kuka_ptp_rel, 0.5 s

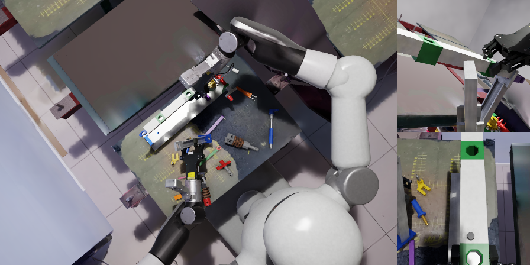R joints 106 34 -109 -64 65 16 67, 519 -50 203, -2 70 -71, 100 3 -1, 28. L joints -64 61 113 -127 -78 -35 26, 391 45 113, 78 -61 -12, -51 -74 45, 20. Camera 329 67 1302, 6 -5 -100, -63 -77 0

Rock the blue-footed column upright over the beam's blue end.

R: PTP_REL {A1 0.06, A2 0.05, A3 0.01, A4 -0.04, A5 -0.04, A6 0.11, A7 -0.05}
R: GRIP(0.0)
L: PTP_REL {A1 -4.91, A2 10.84, A3 -1.80, A4 -4.28, A5 -5.69, A6 4.57, A7 -1.22}
L: GRIP(0.0)
